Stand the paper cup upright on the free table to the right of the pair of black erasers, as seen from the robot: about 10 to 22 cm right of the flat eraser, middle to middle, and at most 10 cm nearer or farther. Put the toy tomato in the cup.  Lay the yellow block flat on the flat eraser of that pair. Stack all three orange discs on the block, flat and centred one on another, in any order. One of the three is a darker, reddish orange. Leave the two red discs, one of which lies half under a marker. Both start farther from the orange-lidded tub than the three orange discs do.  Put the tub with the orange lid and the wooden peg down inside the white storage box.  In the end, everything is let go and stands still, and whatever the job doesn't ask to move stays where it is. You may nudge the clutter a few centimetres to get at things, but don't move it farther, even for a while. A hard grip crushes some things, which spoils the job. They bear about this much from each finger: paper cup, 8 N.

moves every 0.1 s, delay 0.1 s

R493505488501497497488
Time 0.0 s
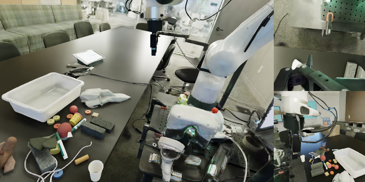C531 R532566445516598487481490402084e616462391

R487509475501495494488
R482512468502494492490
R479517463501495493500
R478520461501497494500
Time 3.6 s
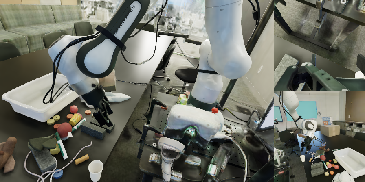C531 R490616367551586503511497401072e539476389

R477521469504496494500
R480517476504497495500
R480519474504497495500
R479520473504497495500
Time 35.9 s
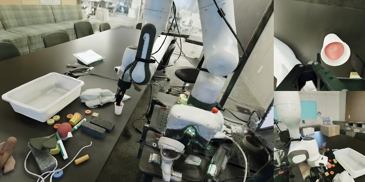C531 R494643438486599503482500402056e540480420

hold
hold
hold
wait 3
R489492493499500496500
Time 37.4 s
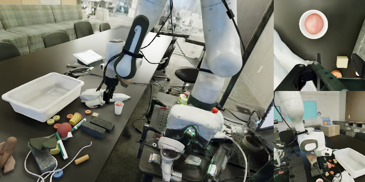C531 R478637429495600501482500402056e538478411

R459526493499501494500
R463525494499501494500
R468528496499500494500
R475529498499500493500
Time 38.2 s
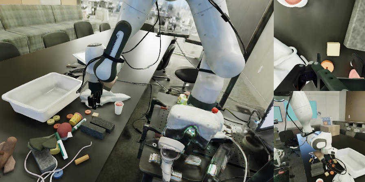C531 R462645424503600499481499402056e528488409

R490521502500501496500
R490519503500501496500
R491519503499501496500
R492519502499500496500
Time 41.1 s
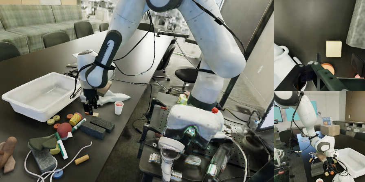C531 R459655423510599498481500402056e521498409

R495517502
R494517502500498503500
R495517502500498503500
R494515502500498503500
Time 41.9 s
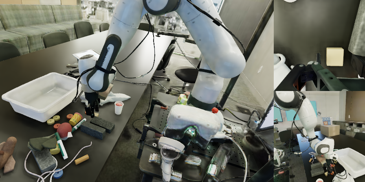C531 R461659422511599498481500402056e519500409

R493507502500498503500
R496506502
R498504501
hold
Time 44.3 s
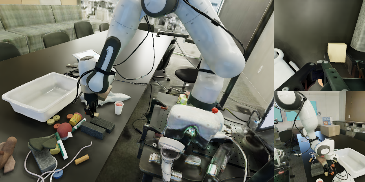C531 R459661423509600498482500402030e519502410

hold
R503479498500504500490
R505459496500508500490
R515449485500516500490
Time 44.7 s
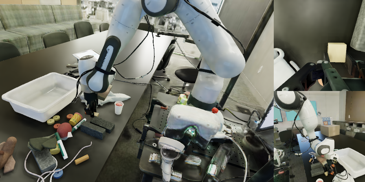C531 R459659423509600498482500402030e520500410

R524446474500522500490
R533463463500522500490
R536480458500520500490
R534494461500517500490
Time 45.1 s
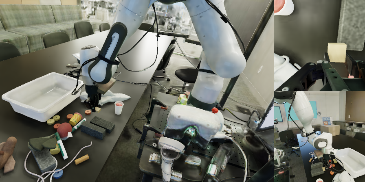C531 R464646418509600497467500406030e526490407

R526501470500514502490
R516508481501512503490
R509512489501511503490
R503514493501510503490
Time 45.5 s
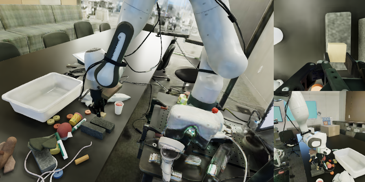C531 R473646409511599496457501410030e529486403

R500514495501509504490
R498516495501509504490
R498517495500508503490
R497517494500508503490
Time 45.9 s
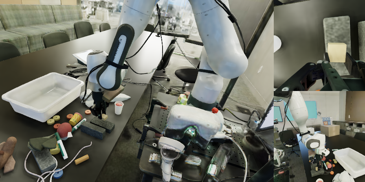C531 R475648408511599496453501412030e528487402

R496517494501508503490
R496516494501507503490
R495513495501506503490
R494510496501505503490
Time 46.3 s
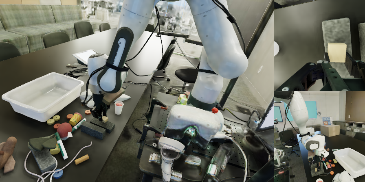C531 R476651407511599495450501413030e527488402

R493508498500505503490
R493508498500505503490
R494507498501504503490
R496506499
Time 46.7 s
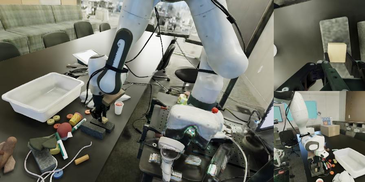C531 R475652406509599495447500415030e526489401

R497504499
R498501501
R498499503
R499499504
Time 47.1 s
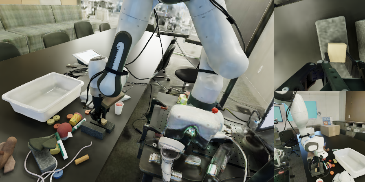C531 R474654405507600495446500416030e525490401

R499499502
R500499501
hold
hold
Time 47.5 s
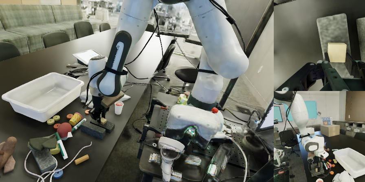C531 R474653406507600496446500416030e525490401

hold
R501500500499499499524
R501500500499499499524
R501500500499499499524
R501500500499499499516
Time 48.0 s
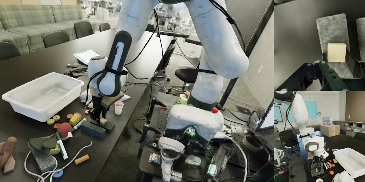C531 R474653406507600496446500416042e525490401

R502500500499499499507
hold
hold
hold
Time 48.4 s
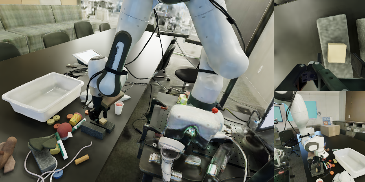C531 R474653406507600496446500416054e525490401

hold
hold
hold
hold
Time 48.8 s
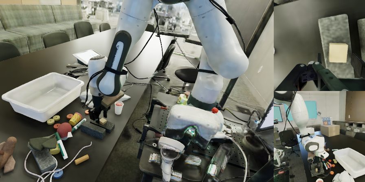C531 R474653406508600495446500416054e525490401

R495489504501506501500
R491479510502512502500
R481480520502515502500
R474482527503515502500
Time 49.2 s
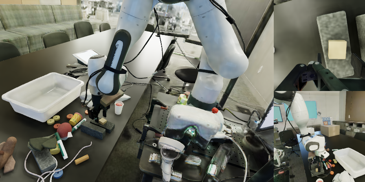C531 R472652408507600495443500418054e525490401

R468488532503514502500
R476493524502511501500
R474500524502511501500
R473505524502511501500
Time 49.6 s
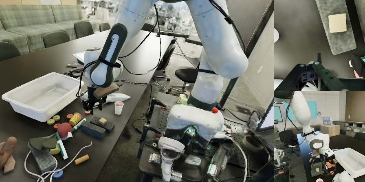C531 R464647416504600496434500425054e526489403

R471508525503510501500
R472509523502509501500
R476511520502510501500
R481512516502511500500
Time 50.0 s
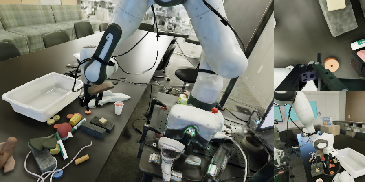C531 R456648422502600497429499430054e524493405

R485512513503511500500
R487511510503510500500
R489509508503509501500
R490508508502508501500
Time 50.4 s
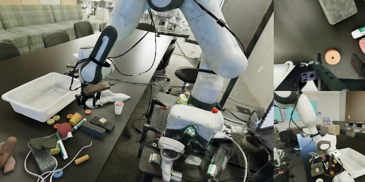C531 R452651426501600497423499436054e521496406

R490507508503507501500
R490507508503507501500
R492506507503507500500
R494505505502505500500
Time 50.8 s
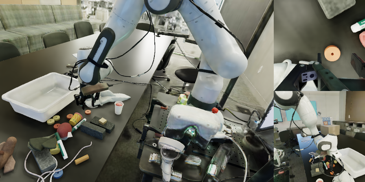C531 R450652427500600498421499439054e520499406

R496504503502504500500
R497502502502503500500
R498502502502503500500
R499501502502503500500
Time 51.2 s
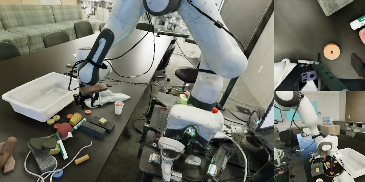C531 R449653428500600498420499441054e519500406

R499502502502503500500
hold
hold
hold
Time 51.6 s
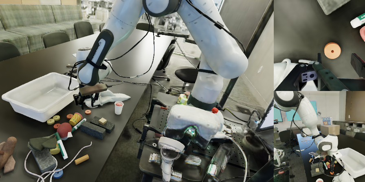C531 R449653429500600499418500443054e519500405

hold
hold
hold
hold
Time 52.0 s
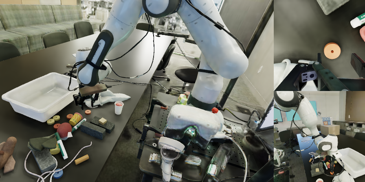C531 R449653429501600500418500443054e519500404

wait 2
R500507500
R500512500
R500516500
R499517500
R497516499
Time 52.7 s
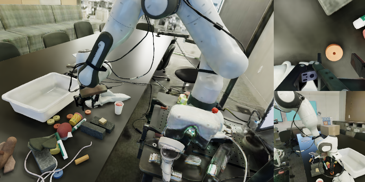C531 R450656429501600500418501443054e518502404

R496514499
R496512498
R497511498
R499510497
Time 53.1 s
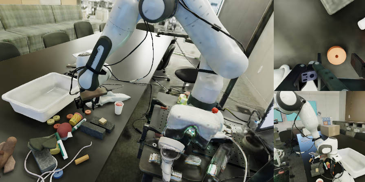C531 R450660429502600501418502443054e516505405

R499507497
R498504497
R497502497
R497501497
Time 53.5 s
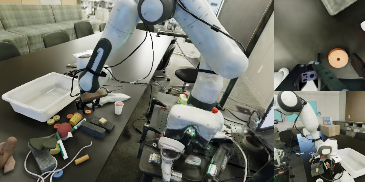C531 R450662429501600501418502443054e516506405

R498501498
hold
hold
hold
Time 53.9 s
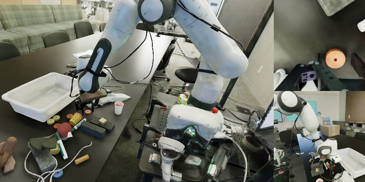C531 R450662428500600500417500443054e516506405

hold
hold
hold
hold
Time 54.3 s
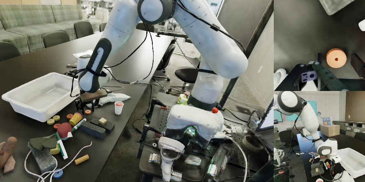C531 R450662429500600500418500443054e516506406

hold
hold
hold
R500500500500500500460
R500500500500500500460
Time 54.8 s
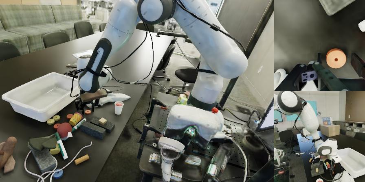C531 R450662428500600500418500443052e516506406

R500500500500500500460
R500500500500500500460
R500500500500500500466
R500500500500500500466
